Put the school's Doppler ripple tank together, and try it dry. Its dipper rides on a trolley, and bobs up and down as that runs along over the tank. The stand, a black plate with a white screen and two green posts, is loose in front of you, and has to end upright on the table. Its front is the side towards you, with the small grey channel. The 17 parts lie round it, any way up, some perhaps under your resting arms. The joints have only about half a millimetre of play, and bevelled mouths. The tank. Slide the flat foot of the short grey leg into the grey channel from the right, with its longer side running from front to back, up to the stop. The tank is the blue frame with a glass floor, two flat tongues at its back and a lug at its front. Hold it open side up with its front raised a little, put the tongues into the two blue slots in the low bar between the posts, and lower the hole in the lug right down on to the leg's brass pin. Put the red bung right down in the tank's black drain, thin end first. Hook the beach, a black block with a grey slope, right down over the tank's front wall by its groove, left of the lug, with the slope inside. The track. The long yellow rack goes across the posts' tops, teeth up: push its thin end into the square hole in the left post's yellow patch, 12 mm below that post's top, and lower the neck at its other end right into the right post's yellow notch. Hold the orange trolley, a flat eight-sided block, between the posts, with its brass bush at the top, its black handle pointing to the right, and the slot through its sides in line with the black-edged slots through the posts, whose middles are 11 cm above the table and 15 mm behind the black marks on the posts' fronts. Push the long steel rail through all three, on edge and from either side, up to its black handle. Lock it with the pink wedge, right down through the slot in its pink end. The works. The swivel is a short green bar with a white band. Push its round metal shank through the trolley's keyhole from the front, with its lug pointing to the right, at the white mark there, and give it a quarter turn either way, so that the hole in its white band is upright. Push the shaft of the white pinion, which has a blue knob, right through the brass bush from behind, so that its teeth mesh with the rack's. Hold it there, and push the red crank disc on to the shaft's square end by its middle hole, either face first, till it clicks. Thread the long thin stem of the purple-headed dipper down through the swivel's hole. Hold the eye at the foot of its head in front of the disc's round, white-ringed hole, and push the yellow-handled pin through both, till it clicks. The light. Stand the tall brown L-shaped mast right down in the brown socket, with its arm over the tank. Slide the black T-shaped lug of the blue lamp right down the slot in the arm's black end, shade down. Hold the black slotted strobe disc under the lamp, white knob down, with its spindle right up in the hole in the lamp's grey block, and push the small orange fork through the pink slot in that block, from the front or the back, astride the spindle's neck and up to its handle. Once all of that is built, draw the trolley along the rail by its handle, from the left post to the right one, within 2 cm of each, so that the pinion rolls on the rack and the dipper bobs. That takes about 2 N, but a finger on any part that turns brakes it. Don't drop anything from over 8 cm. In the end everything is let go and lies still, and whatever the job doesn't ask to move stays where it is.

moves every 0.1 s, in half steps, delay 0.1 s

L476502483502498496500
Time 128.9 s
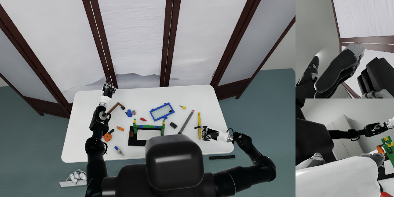C555 R578752354408469476464545581095e630709293 L435725440516418554474550583097e430727324

L449504466502496490500
L433510462502494490500
L434510461502492493500
L437508458502490493500
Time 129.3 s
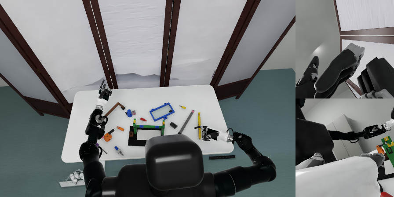C555 R578752354408469476464545581095e630709293 L427725434510416553475549583097e422730318

L436508459501490494500
L436510459499490496500
L436508459499488496500
L439508460499488498500
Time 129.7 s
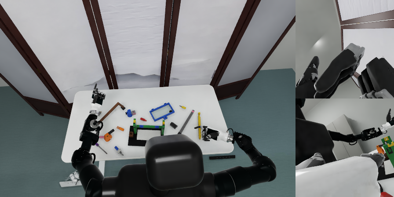C555 R578752354408469476464545581095e630709293 L415726426502415553472550582097e414733310

L439506460497488500500
L436506459497488500500
L440506461498488501500
L440508461497486503500
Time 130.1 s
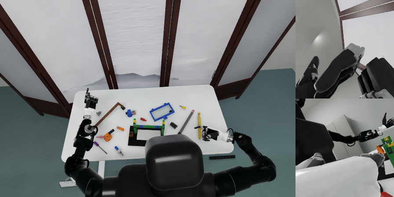C555 R578752354408469476464545581095e630709293 L403727418497416554465551579097e407733302

L437506458495486504500
L440506458497488505500
L440506458495486507500
L439506460492486506500
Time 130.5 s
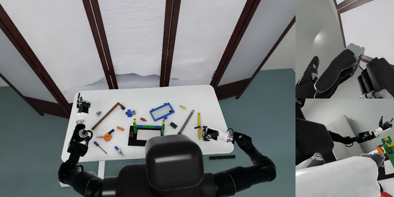C555 R578752354408469476464545581095e630709293 L391729410494417555457552574097e402732294

L440504461494486508500
L442504460494486508500
L442506460492486509500
L444504463492486509500
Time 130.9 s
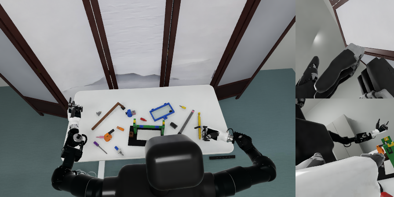C555 R578752354408469476464545581095e630709293 L380730402492419559447553566097e397729287

L465502477497490505500
L474502480497494505500
L472502482495494504500
L469500481495492504500
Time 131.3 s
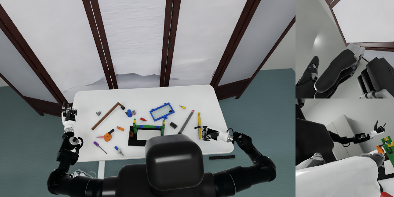C555 R578752354408469476464545581095e630709293 L372731397492421561441553561097e395727283

L477500485497494505500
L481500487498496504500
L486498489497496503500
L487498490
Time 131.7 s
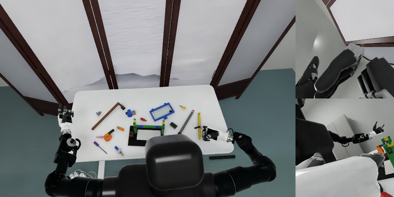C555 R578752354408469476464545581095e630709293 L368731394491423563437553557097e394725281

L485498491498496504500
L485500491
L487500493498496501500
L493498495
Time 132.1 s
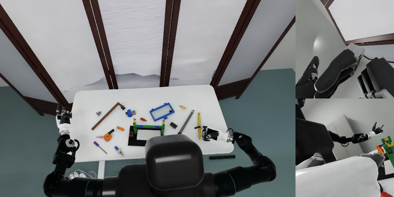C555 R578752354408469476464545581095e630709293 L366731393491423564435553555097e393724280

L497498497
hold
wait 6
R500502513508500488500
R499504524518500475500
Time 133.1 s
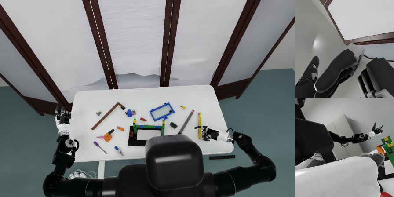C555 R578752355408470476464545582095e630708293 L365731392491423564435553554097e393724279

R500498541531498462500
R500500551537496454500
R500498557540498452500
R499498555541498449500
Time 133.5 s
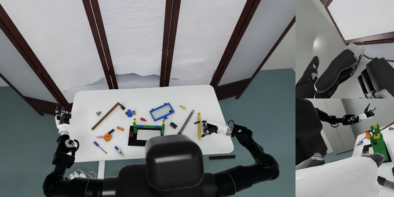C555 R578754363404504472475535590095e630704294 L365731392491423564435553554097e393724279

R497498554541498449500
R497496557539496450500e502486499
R497498554538496451500e500492500
R495502551538498451500
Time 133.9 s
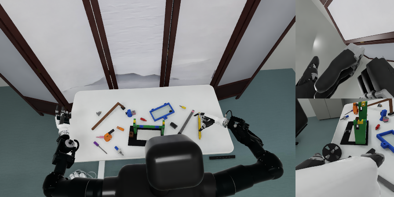C555 R578755375415548478484516597095e631699294 L365731392491423564435553554097e393724279

R493500552539498450500
R493496555540496452500
R490500552539496453500
R486502550539496453500
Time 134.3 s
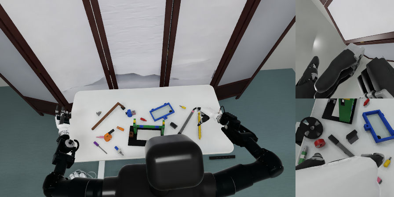C555 R579757386441580496484493599095e630699296 L365731392491423564435553554097e393724279

R485502551539496453500
R483502552536496452500
R483502545530496460500
R482500538527494467500
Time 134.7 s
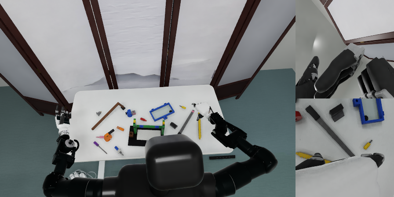C555 R579758397474595520476474594095e628702301 L365731392491423564435553554097e393724279

R486502527521496478500
R487502519514498486500
R492502509506498492500
R494502502
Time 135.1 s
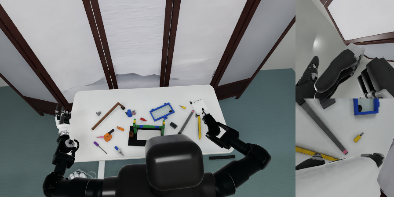C555 R577759402489594532470466589095e625705306 L365731392491423564435553554097e393724279

hold
hold
hold
L516500500495506507460
L530500499490512510460
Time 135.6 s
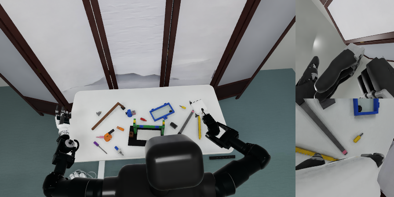C555 R577759403489594532469466589095e625706306 L365731392492424564435553555085e393723279

L548520518476520522470
L561536533465526533486
L558534543462526542495
L554534547461524547500
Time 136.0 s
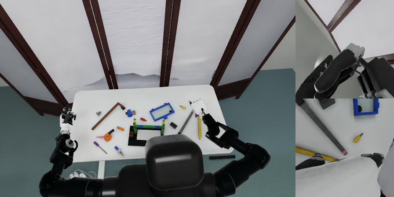C555 R577759403489594532469466589095e625706306 L377737397516439577434551555042e391719280

L551528546464524550500
L551524546466524551500
L548520546469522551500
L548520546471520552500
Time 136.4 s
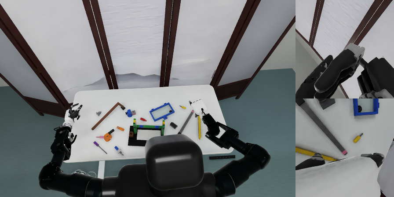C555 R577759403489594532469466589095e625706306 L387747405548476584426540554042e391713288

L549520545472520554500
L551518546473522556500
L550524542476522556500
L550528539476522556500
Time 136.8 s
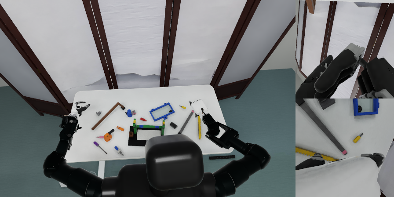C555 R577759403489594532469466589095e625706306 L396754412562519576422521558042e395709299

L543540527476520556500
L538542521476520556500
L526552507476518559500
L520552502476520559500
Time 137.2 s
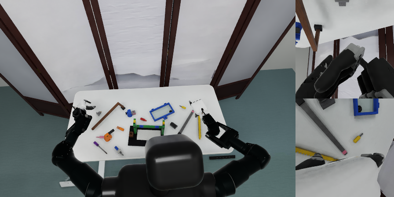C555 R577759403489594532469466589095e625706306 L402765416554559560426500567042e401708310

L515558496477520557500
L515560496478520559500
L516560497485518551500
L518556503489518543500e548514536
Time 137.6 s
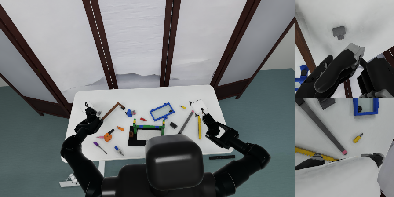C555 R577759403489594532469466589095e625706306 L403777414529586542440482578042e409709318

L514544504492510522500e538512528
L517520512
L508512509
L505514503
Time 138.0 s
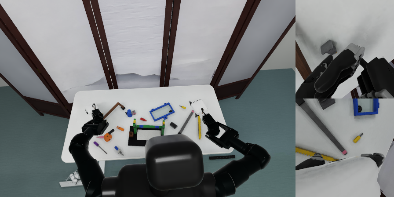C555 R577759403489594532469466589095e625706306 L404785415519591536447478582042e415711322

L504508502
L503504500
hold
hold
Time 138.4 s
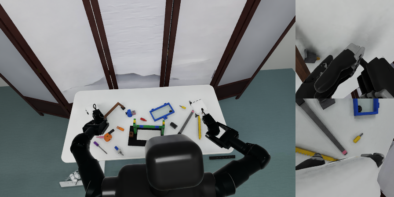C555 R577759403489594532469466589095e625706306 L405786415519591536447478582042e416713323

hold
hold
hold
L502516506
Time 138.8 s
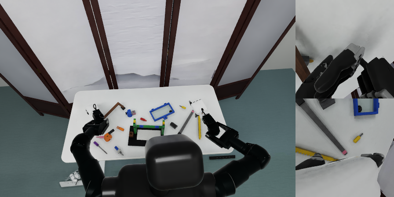C555 R577759403489594532469466589095e625706306 L405786415519591536448478582042e417713323

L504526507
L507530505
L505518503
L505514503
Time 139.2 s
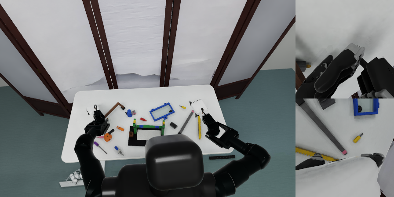C555 R577759403489594532469466589095e625706306 L405790416518591536448478582042e420716324

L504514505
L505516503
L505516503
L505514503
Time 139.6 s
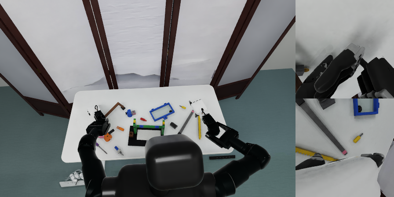C555 R577759403489594532469466589095e625706306 L405793417518591537448478582042e422719324

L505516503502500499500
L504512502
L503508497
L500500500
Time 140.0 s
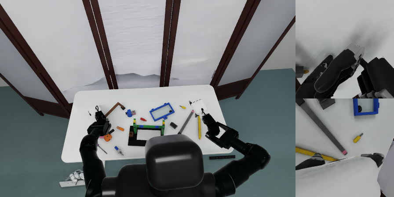C555 R577759403489594532469466589095e625706306 L406794418518591537448477582042e424720325

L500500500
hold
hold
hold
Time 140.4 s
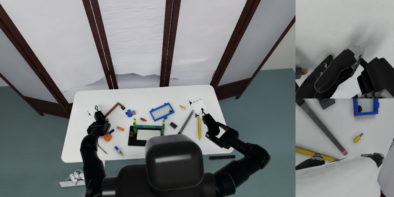C555 R577759403489594532469466589095e625706306 L405794418518591537448477582042e424721325

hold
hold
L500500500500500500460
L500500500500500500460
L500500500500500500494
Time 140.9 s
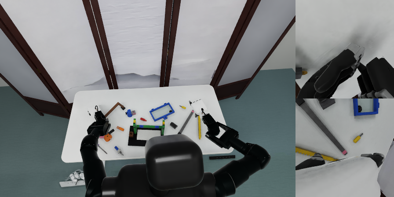C555 R577759403489594532469466589095e625706306 L406794418519591537448477582005e424721325

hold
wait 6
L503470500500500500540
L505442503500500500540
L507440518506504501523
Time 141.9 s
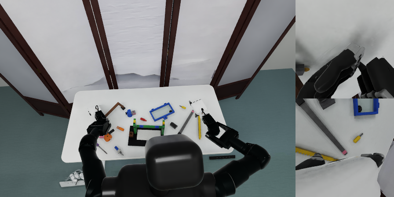C555 R577759403489594532469466589095e625706306 L407792418519591536447478582022e423719325

L516460526508504501506
L524482527507504499500
L526492528504504499500
L522498524504504499500
